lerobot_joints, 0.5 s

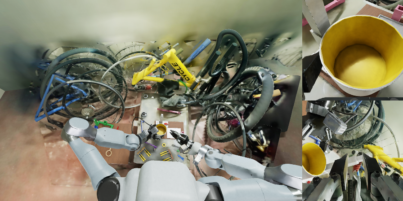R joints -96 -17 11 137 -14 5 36, 326 -81 244, 57 81 -17, 37 -6 93, 22. L joints 149 44 -70 -125 -79 -8 -27, 382 -20 85, 47 -66 -58, -81 -58 0, 94. Camera 79 34 1187, 46 3 -89, 5 -100 -1
{"right_j1.pos": -95.8, "right_j2.pos": -16.9, "right_j3.pos": 10.8, "right_j4.pos": 136.8, "right_j5.pos": -13.9, "right_j6.pos": 4.8, "right_j7.pos": 36.3, "right_grip.pos": 22, "left_j1.pos": 149.5, "left_j2.pos": 44.5, "left_j3.pos": -69.7, "left_j4.pos": -125.0, "left_j5.pos": -78.5, "left_j6.pos": -8.5, "left_j7.pos": -27.4, "left_grip.pos": 93}

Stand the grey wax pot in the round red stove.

{"right_j1.pos": -95.7, "right_j2.pos": -16.9, "right_j3.pos": 10.7, "right_j4.pos": 136.8, "right_j5.pos": -13.9, "right_j6.pos": 4.7, "right_j7.pos": 36.4, "right_grip.pos": 24, "left_j1.pos": 151.1, "left_j2.pos": 45.4, "left_j3.pos": -69.3, "left_j4.pos": -124.0, "left_j5.pos": -77.5, "left_j6.pos": -9.7, "left_j7.pos": -28.2, "left_grip.pos": 51}
